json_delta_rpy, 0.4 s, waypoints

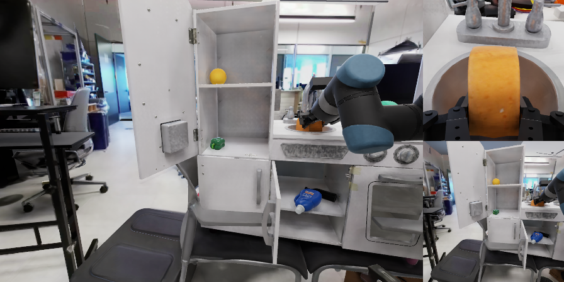R 759 -123 286, 77 -36 -53, -42 -91 0, 37. Camera 212 401 415, 92 -29 -25, -30 -95 -3

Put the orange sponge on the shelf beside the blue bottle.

{"arm": {"position": {"x": 0.0, "y": 0.0, "z": 12.0}, "rotation": {"roll": 0.1, "pitch": 0.0, "yaw": 0.0}, "grip": 0.00}}
